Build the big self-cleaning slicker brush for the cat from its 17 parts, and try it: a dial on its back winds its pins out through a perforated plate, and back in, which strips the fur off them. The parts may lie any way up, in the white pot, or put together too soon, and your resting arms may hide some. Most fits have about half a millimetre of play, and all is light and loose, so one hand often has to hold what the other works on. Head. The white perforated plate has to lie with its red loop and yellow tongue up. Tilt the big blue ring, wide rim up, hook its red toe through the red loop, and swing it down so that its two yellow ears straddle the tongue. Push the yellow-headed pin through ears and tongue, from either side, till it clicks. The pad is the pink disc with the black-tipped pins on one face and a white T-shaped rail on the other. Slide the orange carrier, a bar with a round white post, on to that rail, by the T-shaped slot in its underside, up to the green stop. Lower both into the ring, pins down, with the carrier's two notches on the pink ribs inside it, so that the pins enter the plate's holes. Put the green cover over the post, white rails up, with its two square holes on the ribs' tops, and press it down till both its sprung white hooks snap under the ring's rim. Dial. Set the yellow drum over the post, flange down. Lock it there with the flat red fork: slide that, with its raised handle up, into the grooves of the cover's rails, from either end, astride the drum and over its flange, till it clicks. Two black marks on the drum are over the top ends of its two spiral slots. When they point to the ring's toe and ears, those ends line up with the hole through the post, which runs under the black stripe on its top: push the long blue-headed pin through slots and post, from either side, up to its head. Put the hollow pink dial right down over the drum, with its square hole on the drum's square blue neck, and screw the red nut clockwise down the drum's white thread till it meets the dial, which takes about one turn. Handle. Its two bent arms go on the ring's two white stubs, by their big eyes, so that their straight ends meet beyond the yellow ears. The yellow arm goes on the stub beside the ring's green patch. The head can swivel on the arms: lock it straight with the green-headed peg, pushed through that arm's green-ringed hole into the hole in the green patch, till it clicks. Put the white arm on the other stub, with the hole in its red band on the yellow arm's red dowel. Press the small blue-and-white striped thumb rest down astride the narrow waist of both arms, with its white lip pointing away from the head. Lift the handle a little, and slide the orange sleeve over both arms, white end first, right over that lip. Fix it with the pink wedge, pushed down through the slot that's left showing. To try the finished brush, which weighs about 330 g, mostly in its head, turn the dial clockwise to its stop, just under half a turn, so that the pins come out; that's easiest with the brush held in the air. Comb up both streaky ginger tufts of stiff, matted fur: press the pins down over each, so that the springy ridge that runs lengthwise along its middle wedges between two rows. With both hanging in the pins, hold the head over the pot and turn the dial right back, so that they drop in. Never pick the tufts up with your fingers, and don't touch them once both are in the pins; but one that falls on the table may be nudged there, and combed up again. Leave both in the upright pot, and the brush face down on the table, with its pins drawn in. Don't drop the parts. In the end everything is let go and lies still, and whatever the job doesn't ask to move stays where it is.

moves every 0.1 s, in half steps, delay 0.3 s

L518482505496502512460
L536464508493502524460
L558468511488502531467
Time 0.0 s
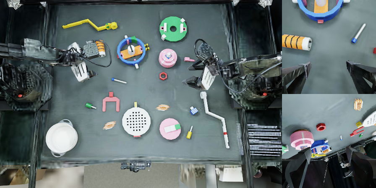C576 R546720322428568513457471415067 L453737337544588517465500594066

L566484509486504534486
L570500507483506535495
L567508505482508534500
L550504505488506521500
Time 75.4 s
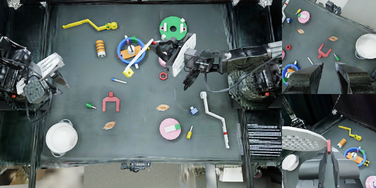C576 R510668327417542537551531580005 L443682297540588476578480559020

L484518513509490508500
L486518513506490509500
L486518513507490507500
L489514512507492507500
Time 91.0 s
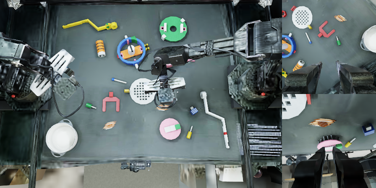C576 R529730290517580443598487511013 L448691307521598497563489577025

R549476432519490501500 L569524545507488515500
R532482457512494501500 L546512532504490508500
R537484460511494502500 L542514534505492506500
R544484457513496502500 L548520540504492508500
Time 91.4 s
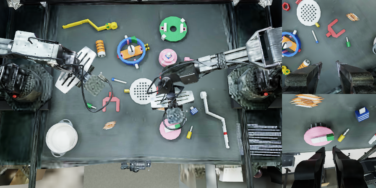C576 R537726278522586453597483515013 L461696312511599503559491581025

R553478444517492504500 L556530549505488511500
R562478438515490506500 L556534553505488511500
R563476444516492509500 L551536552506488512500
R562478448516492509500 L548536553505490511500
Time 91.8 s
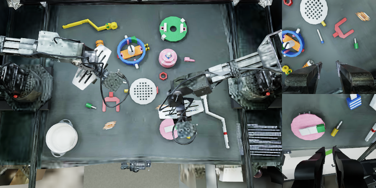C576 R545723270523589461597482516013 L468702318503600506555493583025

R565478452513492509500 L545538555505490511500
R566478453512492511500 L541540557503490509500
R568478457511494512500 L538542558503490509500
R569478460510494514500 L525522541502492504500
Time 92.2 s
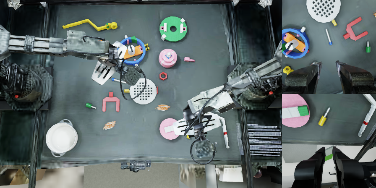C576 R556719261521593471597484519013 L477711326493599509551496586025

R574480464507494515500 L513500524
R572480467507494515500 L505486511
R572478470504494515500 L505482506
R575478472501494516500 L504482508
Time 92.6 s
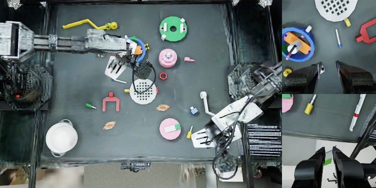C576 R569715254514596477597490520013 L481719332487599510548498588025

R576480475500496517500 L504482508
R575480479496496517500 L504482508
R570482483495494514500 L504484508
R560486488495494514500 L503484507
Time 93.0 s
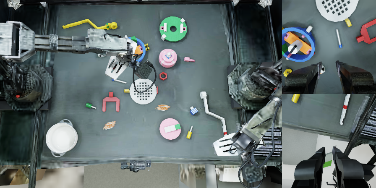C576 R582711250506598479598499522013 L481719332487599510548498588025

R541492490496496509500 L502484508
R535494492497498508500 L500484507
R527494492497498505500 L501486506
R526496494497498505500 L502488504
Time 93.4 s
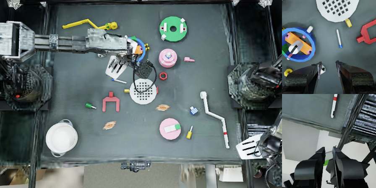C576 R593707248499597476597507525013 L481718332487599510548498588025

R523498494 L502488504
R518500495498498503500 L501488503
R515500493 L501488503
R512500494499498504500 L501488503
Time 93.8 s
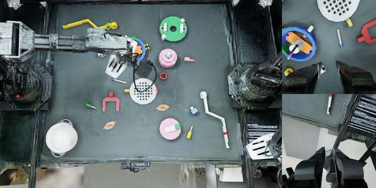C576 R598706247497597474596510525013 L481718333487599510548497588025

R512502494 L501488503
R513502495499500504500 L502488501
R512502494 L502490501
R506502495 L501488503
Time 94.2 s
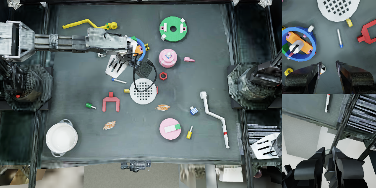C576 R600705247495596473596512525013 L481718333487599510548497588025

R502504494 L502488504
R499504494 L501488503
R499504494 L501490503
R499504494 L501488503
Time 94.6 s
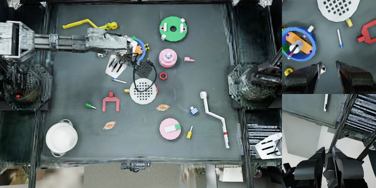C576 R602704247494596473596513525013 L481718333487599510548497588025

R501506496 L502488501
R499504494 L501488503
R501504496 L501490503
R501504496 L501490503
R501506496 L501488503
R501504496 L501488503
R501504496 L502488501
R501504496 L501488503
R501506496 L502488501
R501506496 L501488503
R499506497 L501490503
R499504497 L501488503
R499504497 L502488501
R499504497 L501490503
R499504497 L501488503
R499506497 L501490503
R499504497 L501490503
R501504498 L502490501
R499504497 L502490504
R499504497 L501490503
R499504497 L510512521502496501500
R499504497 L518534537503494507500
R499504497 L517532536503494507500
R501504498 L517542536502496508500
L517552539502496508500
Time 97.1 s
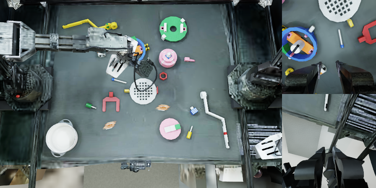C576 R602705247494596472596513525013 L483720335486599510546497588025

L518562541500496510500
L515562542500494510500
L512538528
L507534517
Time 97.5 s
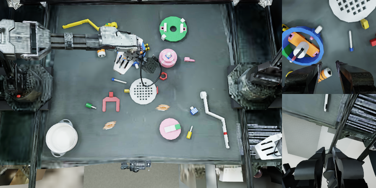C576 R602705247494596473596513525013 L485729341480597510544499590025

L506534512
L503526509
L498524506
L494524505
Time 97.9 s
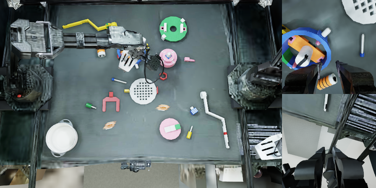C576 R602705247494596473596513525013 L487736345478597510543500590025

L492522502
L489522502
L489522502
L491522503
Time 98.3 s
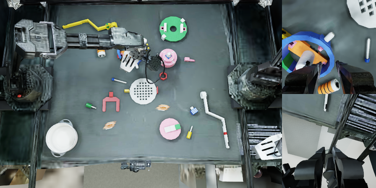C576 R602705247494596473596513525013 L488739346479597511543500590025

L490516500
L489516502
L490516500
L490518500
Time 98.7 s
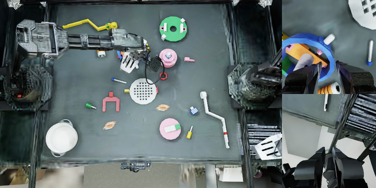C576 R602705247494596473596513525013 L488742346479597511543500590025

L489516502
L489514502
L489510502
L490506500
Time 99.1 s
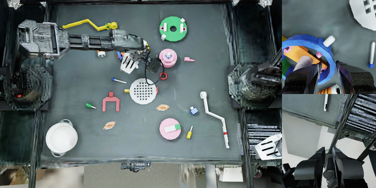C576 R602705247494596473596513525013 L488744346479597511543500590025

L490506500
L490506500
L490506500
L490506500
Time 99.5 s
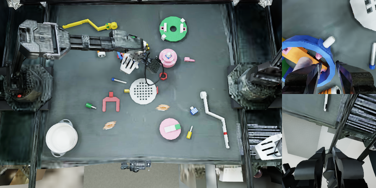C576 R602705247494596473596513525013 L488745346479597511544500590025

L489506502
L490504500
L492504502
L496500502
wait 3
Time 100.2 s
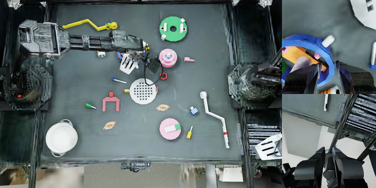C576 R602705247494596473596513525013 L487745346478597510543500590025

L495502497501498503500
L493504495
L496502495
L498502496
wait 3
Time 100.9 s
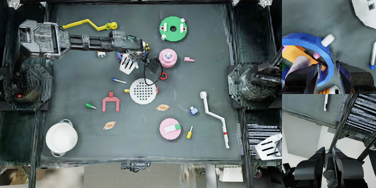C576 R602705247494596473596513525013 L486746346477597510542500591025

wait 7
L501500498500500500475
L501500498500500500475
L500500500500498500487
L501498498500500500494
L501498498500500500494
L503498499498500499494
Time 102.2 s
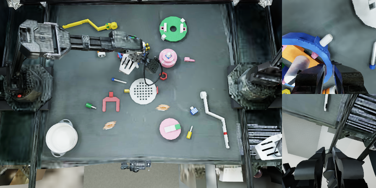C576 R602705247494596473596513525013 L486746346477597510542500591007

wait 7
L501464498
L501430498
L506400499502494497494
L514388500505490493494
L517420497507474490494
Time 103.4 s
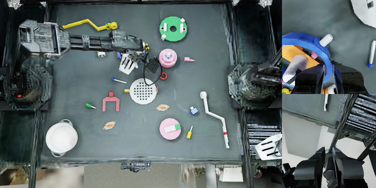C576 R602705247494596473596513525013 L485743345474596509541503591007

L519452494509462487494
L520476489507456486494
L521484488507456486494
L521486488507456486494
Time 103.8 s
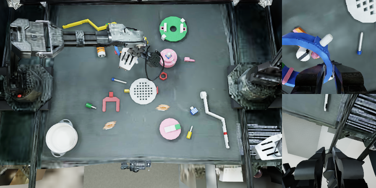C576 R602705247494596473596513525013 L485732344475596507528500596007

L521488488509456487494
L524488487508456488494
L524490487508456488494
L524494487507458490494
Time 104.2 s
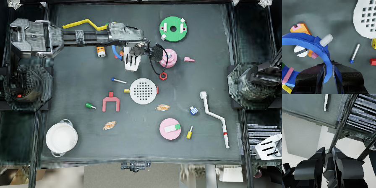C576 R602705247494596473596513525013 L487731342478597503500497600007

L521498483506458492494
L521500483506458492494
L523500484506456492494
L523498484506456492494
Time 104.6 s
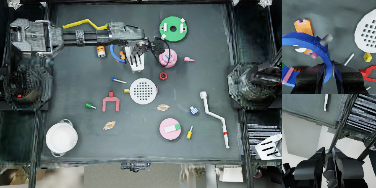C576 R602705247494596473596513525013 L489731339481598500472494596007

L521498483506456492494
L521500483505456493494
L523500484505456493494
L523500484505456493494
